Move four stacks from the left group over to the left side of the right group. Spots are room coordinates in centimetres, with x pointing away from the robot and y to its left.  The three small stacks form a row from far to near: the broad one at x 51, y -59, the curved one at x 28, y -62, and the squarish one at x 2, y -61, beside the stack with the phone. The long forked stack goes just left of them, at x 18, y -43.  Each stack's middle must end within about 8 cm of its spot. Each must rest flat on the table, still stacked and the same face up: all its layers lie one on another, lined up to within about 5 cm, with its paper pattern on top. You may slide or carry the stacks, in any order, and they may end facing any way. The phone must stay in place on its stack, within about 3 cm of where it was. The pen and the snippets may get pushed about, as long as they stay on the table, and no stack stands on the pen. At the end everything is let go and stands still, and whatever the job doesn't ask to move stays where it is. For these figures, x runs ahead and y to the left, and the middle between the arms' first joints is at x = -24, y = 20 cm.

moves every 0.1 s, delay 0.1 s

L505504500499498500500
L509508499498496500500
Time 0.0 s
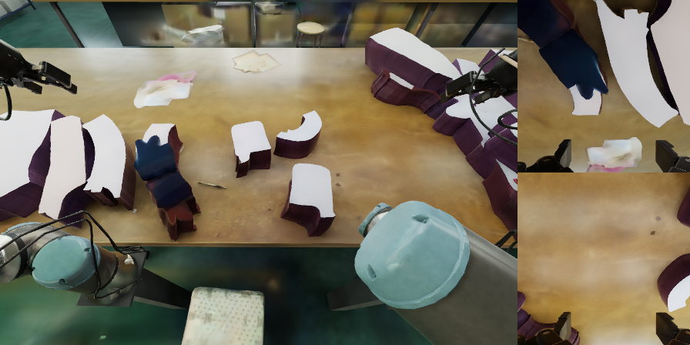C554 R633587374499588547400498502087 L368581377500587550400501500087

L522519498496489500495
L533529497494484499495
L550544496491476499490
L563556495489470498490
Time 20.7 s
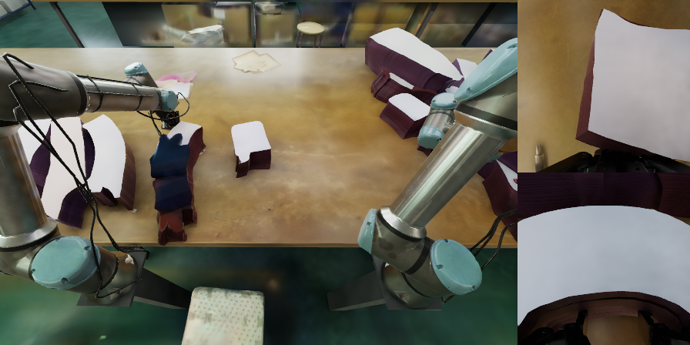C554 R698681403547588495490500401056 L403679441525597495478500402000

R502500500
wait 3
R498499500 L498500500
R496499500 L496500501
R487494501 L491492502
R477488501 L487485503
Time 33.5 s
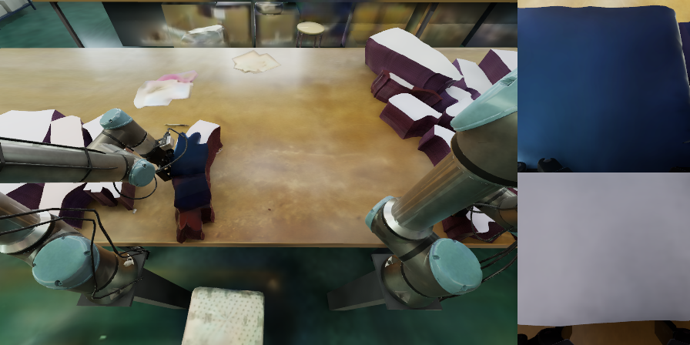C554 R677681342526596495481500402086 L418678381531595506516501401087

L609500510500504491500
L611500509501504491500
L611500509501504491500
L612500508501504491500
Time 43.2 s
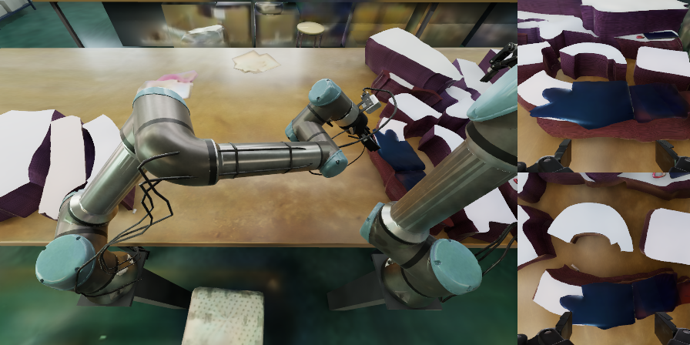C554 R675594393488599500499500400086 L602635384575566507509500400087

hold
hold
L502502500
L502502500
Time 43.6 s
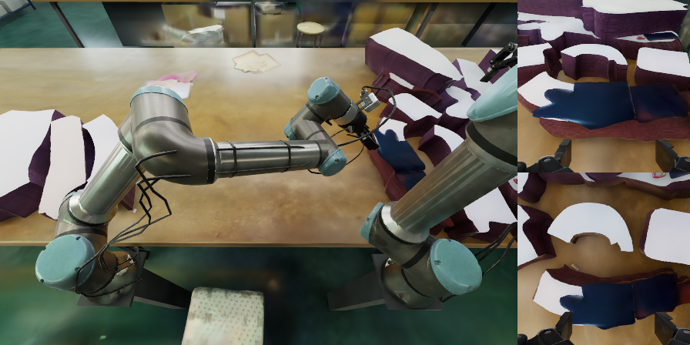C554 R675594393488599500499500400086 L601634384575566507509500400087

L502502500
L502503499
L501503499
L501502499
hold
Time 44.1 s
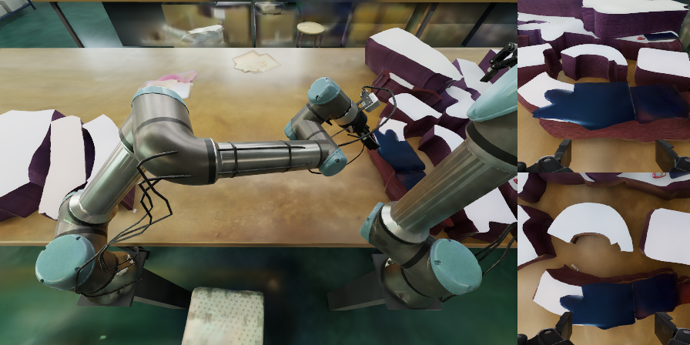C554 R675594393488599500499500400086 L602634385575566507509500400087

hold
hold
hold
hold
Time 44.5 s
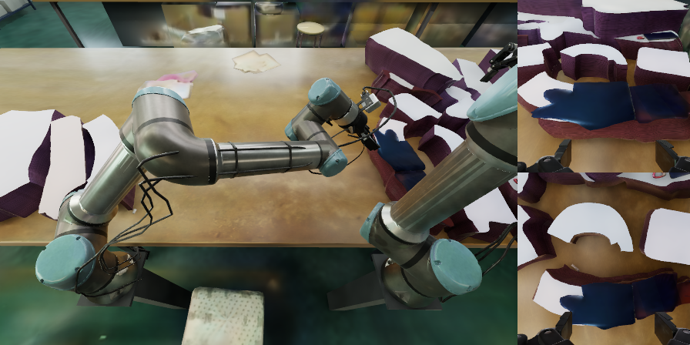C554 R675594393488599500499500400086 L602634384575566507509500400087

hold
hold
hold
hold
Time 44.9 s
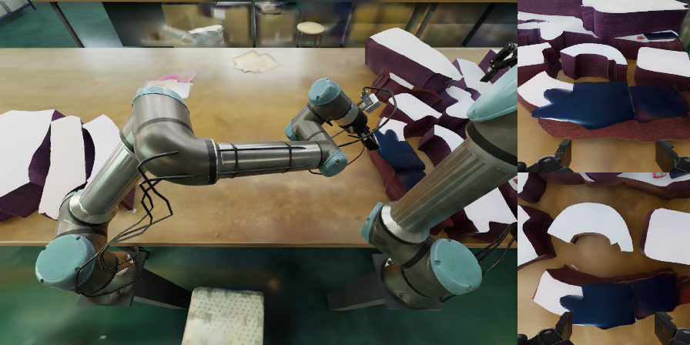C554 R675594393488599500499500400086 L602634384575566507509500400087

hold
hold
hold
hold
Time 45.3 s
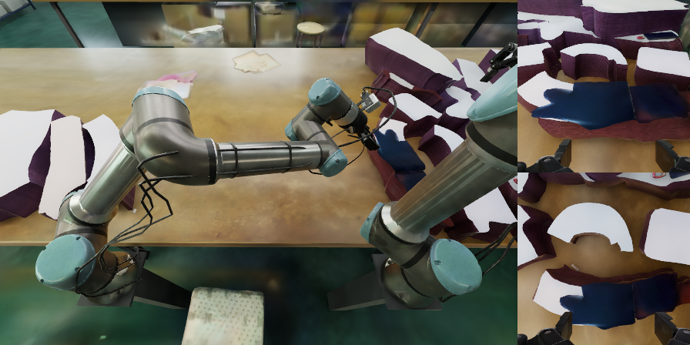C554 R675594393488599500499500400086 L602634384575566507509500400087

done
